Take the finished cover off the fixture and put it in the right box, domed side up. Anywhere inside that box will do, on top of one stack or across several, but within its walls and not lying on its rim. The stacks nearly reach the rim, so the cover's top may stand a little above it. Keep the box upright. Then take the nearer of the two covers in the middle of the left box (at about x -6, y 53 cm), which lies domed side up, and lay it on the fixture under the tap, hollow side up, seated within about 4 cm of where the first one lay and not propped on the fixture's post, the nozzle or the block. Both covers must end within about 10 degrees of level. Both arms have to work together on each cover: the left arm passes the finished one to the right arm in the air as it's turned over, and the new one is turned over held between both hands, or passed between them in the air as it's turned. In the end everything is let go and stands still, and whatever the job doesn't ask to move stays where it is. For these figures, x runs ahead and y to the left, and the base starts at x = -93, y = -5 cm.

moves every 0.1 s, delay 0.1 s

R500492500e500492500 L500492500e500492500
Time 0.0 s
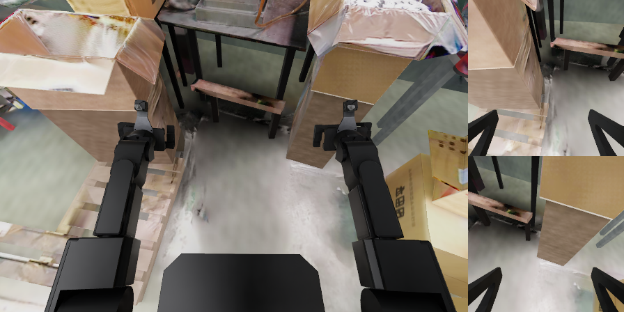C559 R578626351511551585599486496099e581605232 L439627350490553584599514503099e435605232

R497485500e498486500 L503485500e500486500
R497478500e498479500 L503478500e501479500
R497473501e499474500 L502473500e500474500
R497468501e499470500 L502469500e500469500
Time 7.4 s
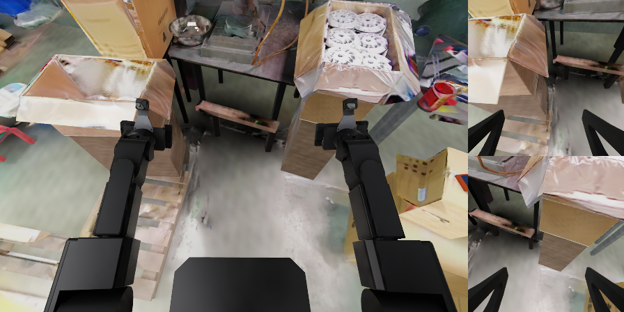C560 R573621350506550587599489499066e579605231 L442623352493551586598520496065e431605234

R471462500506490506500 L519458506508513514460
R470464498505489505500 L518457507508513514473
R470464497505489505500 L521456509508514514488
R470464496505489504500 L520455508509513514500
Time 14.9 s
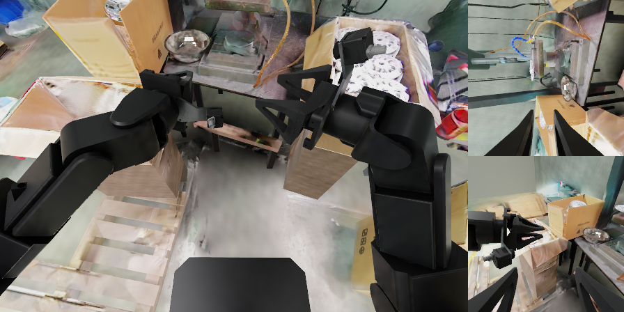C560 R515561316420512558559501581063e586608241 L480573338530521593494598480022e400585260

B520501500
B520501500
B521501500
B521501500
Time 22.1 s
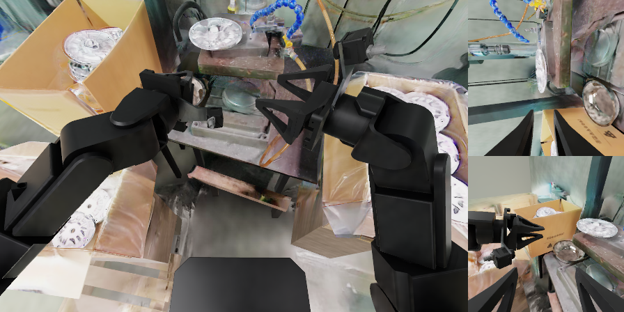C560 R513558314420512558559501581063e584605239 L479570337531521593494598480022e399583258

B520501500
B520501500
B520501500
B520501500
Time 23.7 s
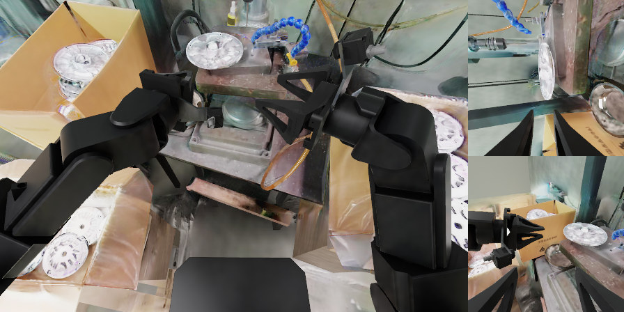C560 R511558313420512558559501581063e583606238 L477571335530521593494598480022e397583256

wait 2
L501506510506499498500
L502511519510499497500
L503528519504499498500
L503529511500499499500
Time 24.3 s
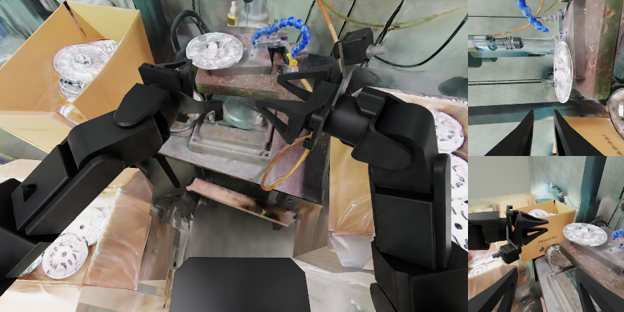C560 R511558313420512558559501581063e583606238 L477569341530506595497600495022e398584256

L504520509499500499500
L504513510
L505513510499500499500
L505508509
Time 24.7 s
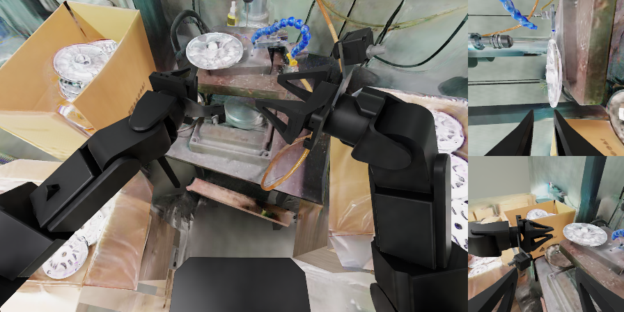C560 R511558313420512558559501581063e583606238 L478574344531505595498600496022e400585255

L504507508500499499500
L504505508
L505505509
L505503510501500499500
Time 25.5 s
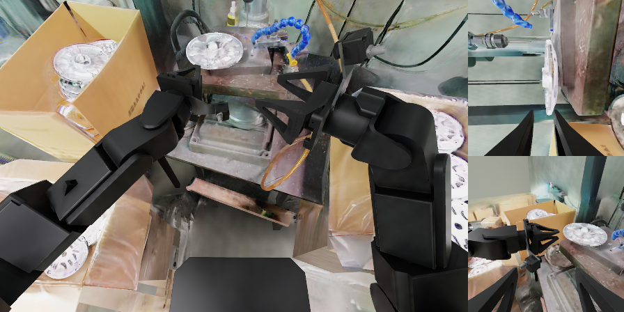C560 R511558313420512558559501581063e583606238 L479577348530503595499600497022e403587257

L502501502
L502500502
L502500501
L502499501
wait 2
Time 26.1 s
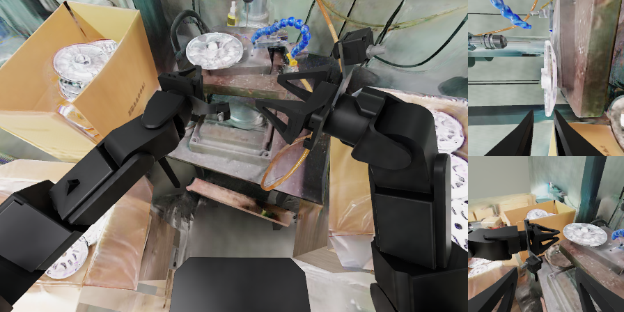C560 R511558313420512558559501581063e583606238 L479577348530503595499600497022e403587257

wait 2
L502502506
L504505512499501501500
L505505516
L503501516
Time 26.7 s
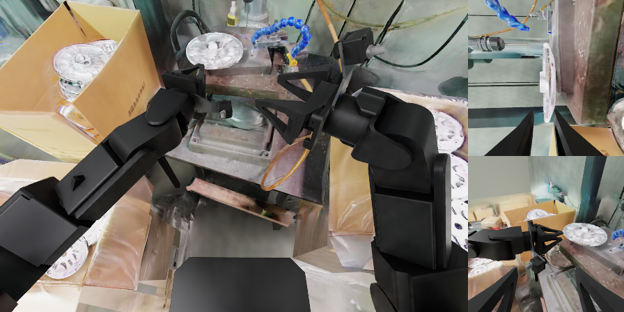C560 R511558313420512558559501581063e583606238 L481578352531503595499600497022e405587259

L504500514
L504501513
L503501510
L500501506
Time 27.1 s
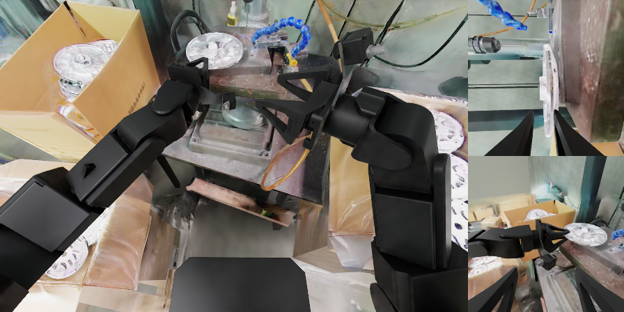C560 R511558313420512558559501581063e583606238 L483578357531504595499600497022e407587263

L499500502500500500478
L500500501500500500478
L500500501500500500491
L500499500500500500494
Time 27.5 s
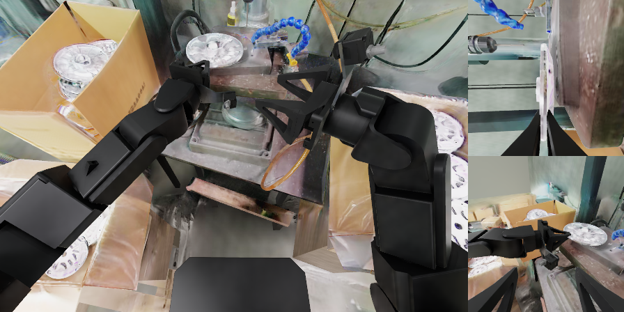C560 R511558313420512558559501581063e583606238 L483578357531504595498600496006e407587263

L499499500500500500494
L499498500500500500494
L495493490
L491487481500501499494
L487488469500503498494
L483490462500503497494
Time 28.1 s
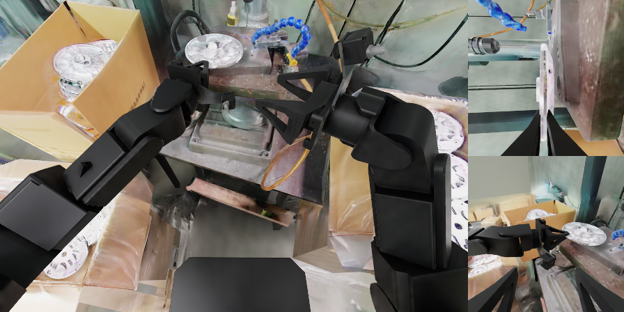C560 R511558313420512558559501581063e583606238 L481576353533504594498600496006e405586261

L487496468499502497494
L491494470498502493494
L492490468496503488494
L495491471494502485494
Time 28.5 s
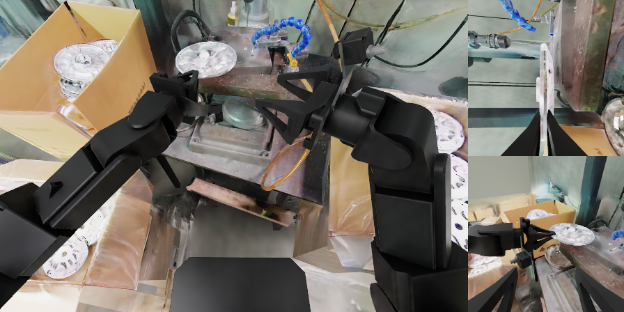C560 R511558313420512558559501581063e583606238 L478575342537506593508599491006e399586253

L498492480493501484494
L502490486493501483494
L504490485493501482494
L504492484492501482494
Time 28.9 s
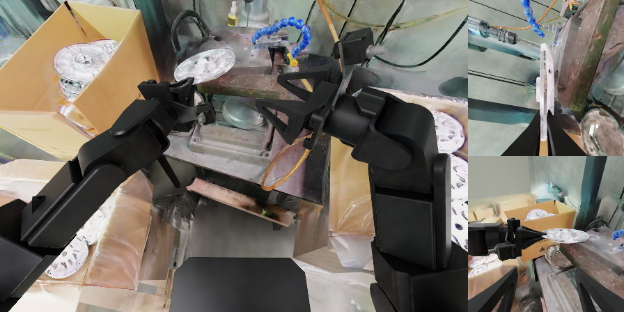C560 R511558313420512558559501581063e583606238 L478574337540508591530593479006e399588246

L504492485492501482494
L504491486493501482494
L504491485493501482494
L503493485492501483494
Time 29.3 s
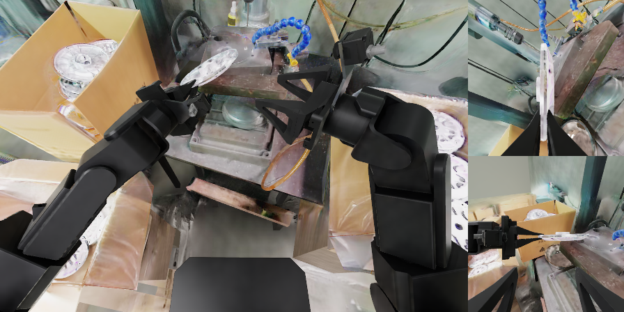C560 R511558313420512558559501581063e583606238 L480572333544510589551580467006e402592242

L503492485492501483494
L504493485492501483494
L504493484492501482494
L504492485492501482494
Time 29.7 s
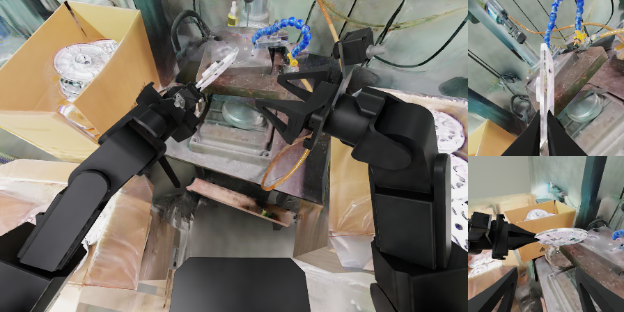C560 R511558313420512558559501581063e583606238 L481571329548510587567560456006e405595238

L503492485492500483494
L503492485493501483494
L504492484493501482494
L502493485492501482494
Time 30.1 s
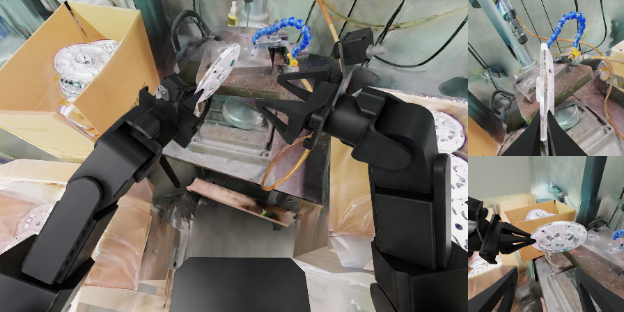C560 R511558313420512558559501581063e583606238 L483569325551509586578537450006e409599233

L504492485492501482494
L502492485492500483494
L503492484492501482494
L503492484492501483494
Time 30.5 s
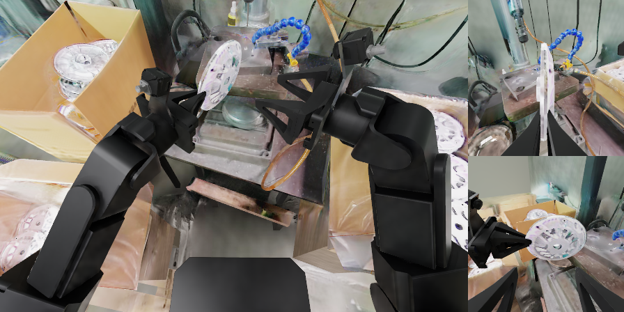C560 R511558313420512558559501581063e583606238 L485568321555507584583509445006e414602229

L502493485492501483494
L501493489496500490494
L500494489497500491494
L501493489495500489494
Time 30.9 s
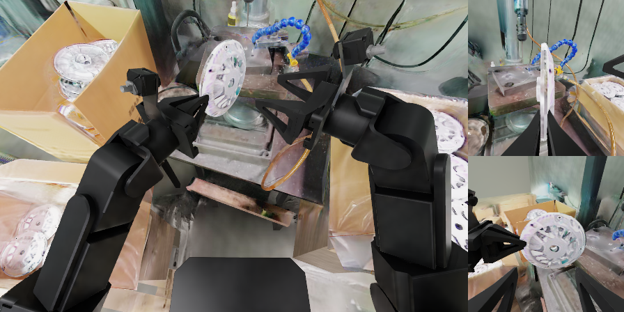C560 R511558313420512558559501581063e583606238 L486567318556505582582490444006e419604224

L502494488495500489494
L502493488496501488494
L500493488495501488494
L500494488494500488494
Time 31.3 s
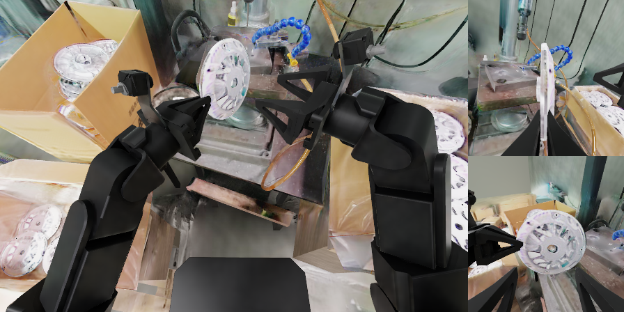C560 R511558313420512558559501581063e583606238 L487566315558503581579473445006e422605222

L500494491497500493494
L500495493
L498496495e503500492
L498496495
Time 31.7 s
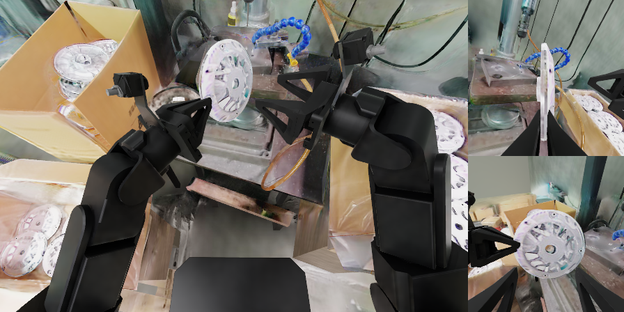C560 R511558313420512558559501581063e583606238 L488566314558503581577467446006e425606220

L498496495
L498497494
L498497496
L499497498
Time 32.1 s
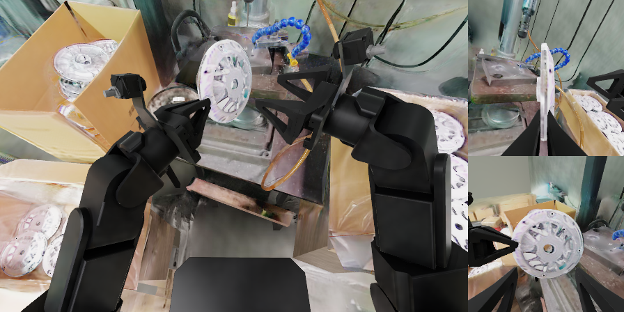C560 R511558313420512558559501581063e583605238 L487565313558502582577466446006e426606219

hold
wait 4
R488503509
R478507515
R472508518
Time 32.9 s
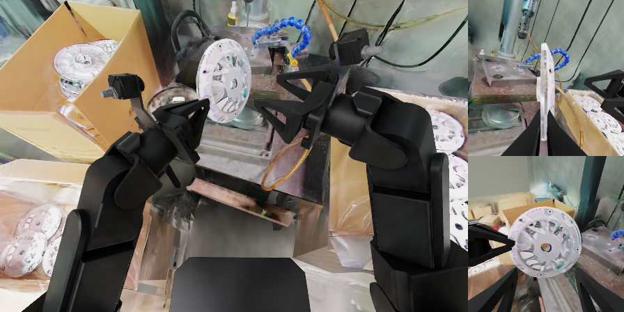C560 R509560315420513559559498580064e581606239 L487565313558502582577466446006e426606218

R481504510
R485504509
R486504509
R483504510
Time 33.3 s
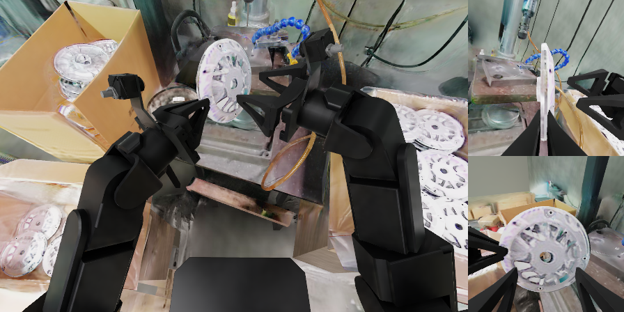C560 R503562319420513559559499581064e576606243 L487565313558502582577466446006e426606218

R486503508
R488503506
R489502505
R490501505
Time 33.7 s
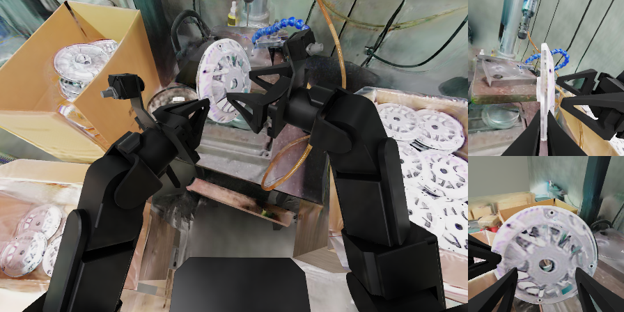C560 R500564321420513558559500581064e573607245 L487565313558502582577466446006e426606218

R490501505
R491501505
R491501503
R493500503
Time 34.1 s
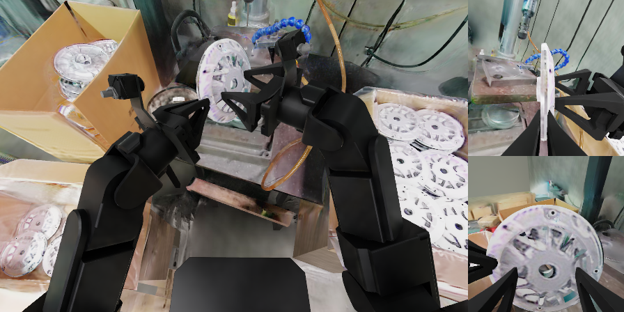C560 R498564323420513558559500581064e572607245 L487565313558502582577466446006e426606218

R494500502500499501460
R495499502500499500460
R496499501500499500460
R497498501500500501461
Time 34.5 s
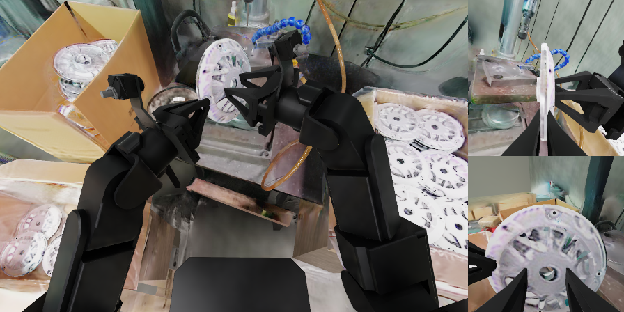C560 R497564323419513558558499581040e572607246 L487565313558502582577466446006e426606218

R497499502500500501461
R497499501500500500461
R497500501
R498499501
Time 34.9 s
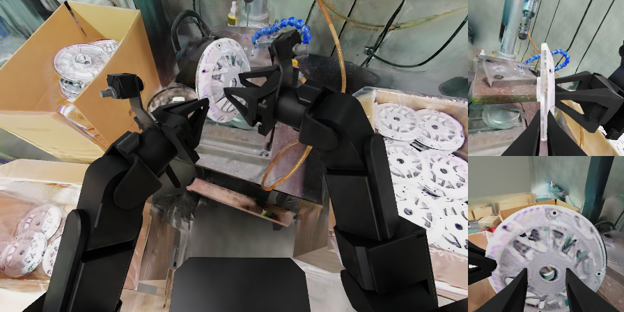C560 R497564323419513558558499581040e571607246 L487565313557502582577466447006e426606218

R498499501
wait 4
L501500500500500500517
L501500500500500500517
L501500500500500500514
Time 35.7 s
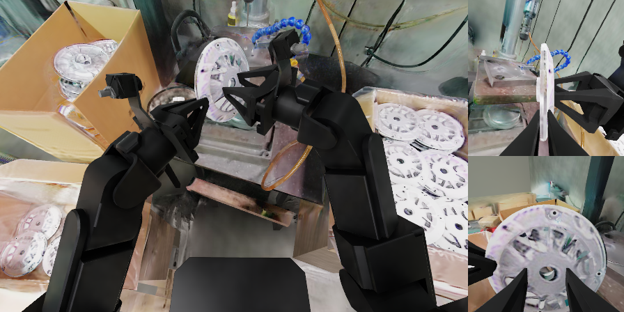C560 R496566324420514558558500581040e571607246 L487564313557501582577466446020e426606218

R501496498
R501495498
R501496499
R501497499
R501497499 L489504490498500501540
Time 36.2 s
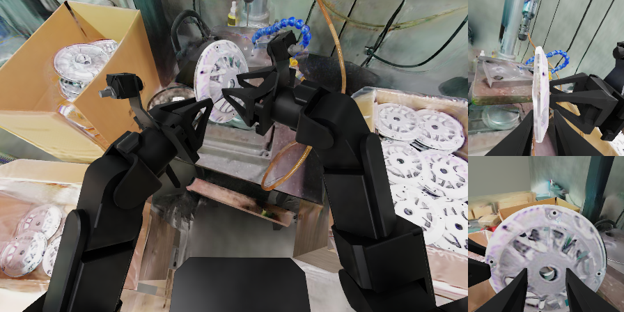C560 R496565324419514558558500581040e571607246 L487564313557501582577466446021e424606216

R501497499 L478507480496500502540
R501497499 L470508476496499505529
R515500497498500497490 L472508487494499507509
R530503496496500494490 L476511497492499507500
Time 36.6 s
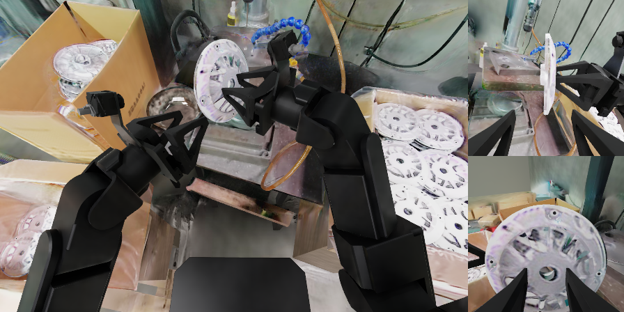C560 R496565322419515556557501582040e573606246 L480569305558510581578464448063e418603209

R542503498496501492490 L475512502492498507500e484491497
R533502501498502494490 L482508501494499505500e491494497
R529500500499502495490 L481509502494498505500
R533502497496501494490 L479513502491499506500
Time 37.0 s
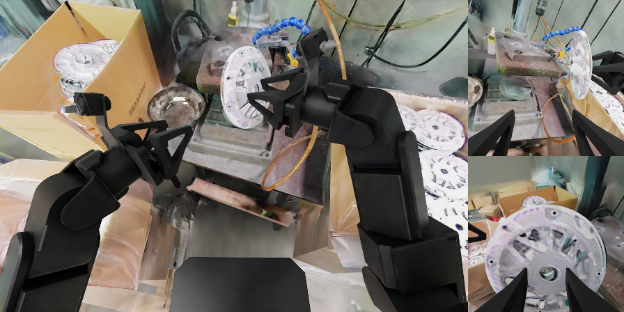C560 R508566321420524555557502582040e584603245 L474573306557522579580464453063e413600208

R542504498496501491490 L473516502490498508500
R532503501498502493490 L480510503494498506500
R529501500498501494490 L481511502493499505500
R533502497496500494490 L478516501490499506500
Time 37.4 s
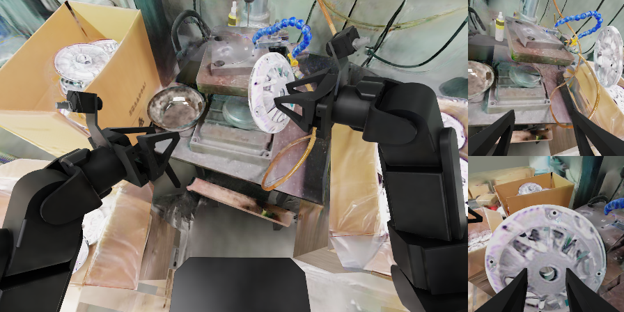C560 R521568319422534552556503583040e596599243 L466578305554537576583465457063e407596208

R544504499496502491490 L470519504490498509500e484489500
R533503502498502494490 L479513503493498506500e492494500
R529504500498501494490 L478513503493497505500
R534507497495501493490 L474516500490498506500
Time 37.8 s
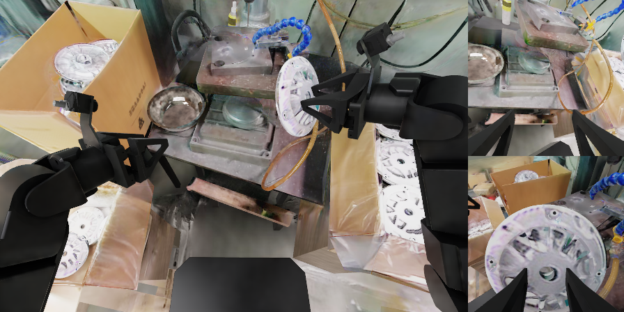C560 R531568318424541551556501583040e605594241 L461583305551547572586466461063e403594208

R545511499494503490490 L467519500489497508500
R533509501495502494490 L475513501493497506500
R531512500494502494490 L476514498493497505500
R536515498493502493490e532473485 L471517496490496506500
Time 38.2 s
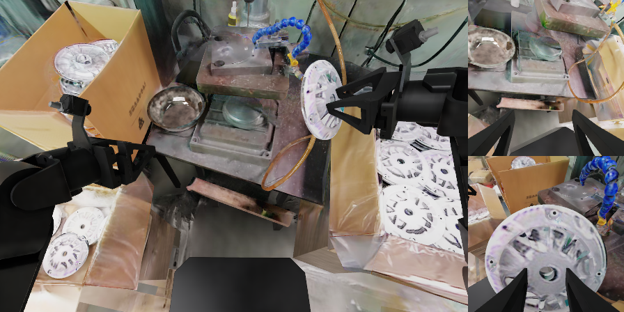C560 R542569317428549549556500583040e615587238 L453588304546558567589468467063e398590207

R546516499493503491490e540464482 L463520495488495508500
R536514500494502493490 L474512499493497506500
R533513501494502494490 L473512497493497506500e492491495
R536514499493502494490 L469516494491496506500e490488493
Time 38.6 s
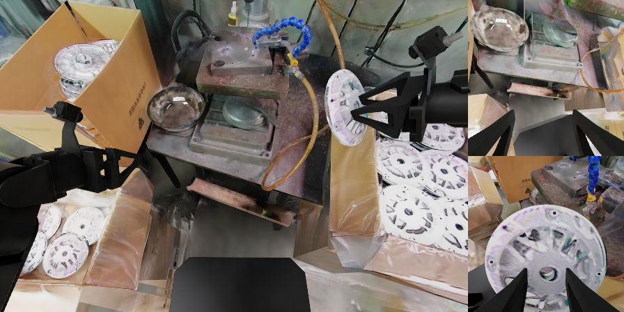C560 R553572316432557546556499583040e624577234 L444594302538569561592472474063e394586205

R546517499492503491490 L461519493490494507500
R536512501494503493490e521472488 L471513495492496506500
R534513500494503494490e520472490 L471512495493496505500
R538516497493502492490 L468513492492495506500
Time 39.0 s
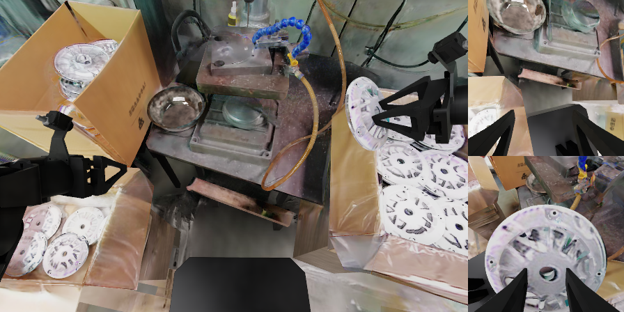C560 R567576315439566543556498583040e631569230 L432601299530579554595476482063e390581201

R545520497491503491490 L459518489489494508500
R533514500493503495490 L471511494493496505500e483479497
R534512500494503494490 L470511494494495505500e483477496
R537514498493502493490e513473493 L466514489492496506500
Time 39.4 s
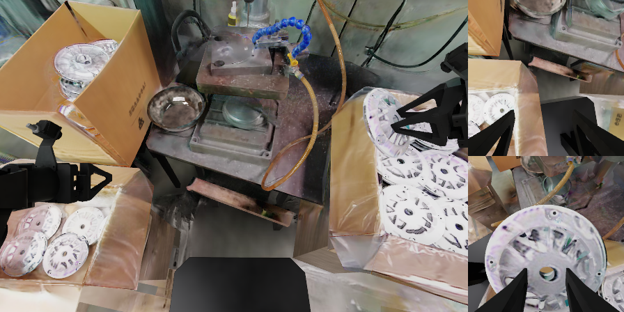C560 R576580314444573539556499583040e636561228 L423605296523585548597480489063e386576199

R547517498492503491490e515467492 L462518487490494507500
R536514499494503493490 L470511493493495505500
R533515498493503495490 L471510494494496505500
R536517496493501493490 L466513491493495506500e487479499
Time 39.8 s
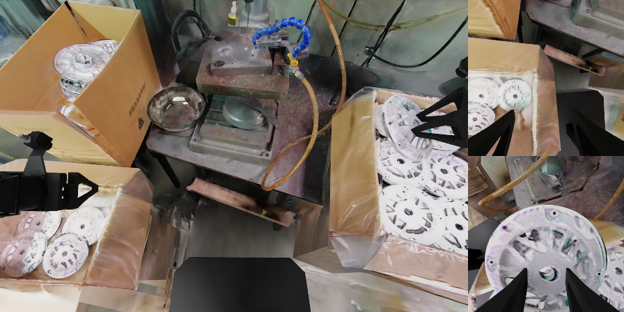C560 R587583313450579535556499583040e639554226 L414611292515590541599485496063e383570197

R547518497492503491490 L460517488490494506500e485476499
R536513498494504494490 L471511492493497505500
R534515498494504493490 L472512493494496504500
R537520495493502491490e506482501 L468516490492495504500
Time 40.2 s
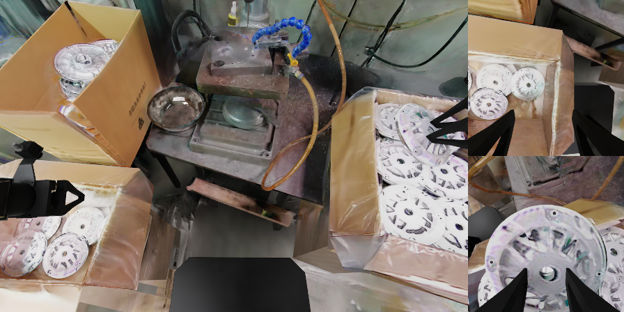C560 R598588313457585531556499583040e641550226 L404616288509594532599490502063e379564197

R544522496491503490490e506479503 L460519489490495506500
R535513498494503493490 L470512493493496504500e489483506
R528513502496503494490 L473513493493497503500e490484507
R527519500495502492490 L470518490491497504500
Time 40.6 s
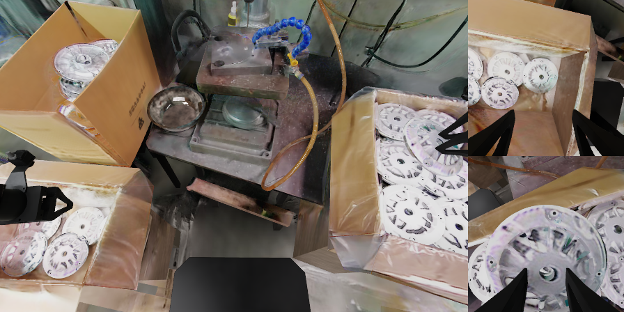C560 R610596311467592523556499583040e642547228 L393623284503597522600495507063e377561198

R528525500493503492490 L464523488490495504500
R519517500495503495490 L474515493493497503500
R513521501496502496490e499501507 L474514495494497503500
R513526500495501493490e498503509 L472518495493497502500
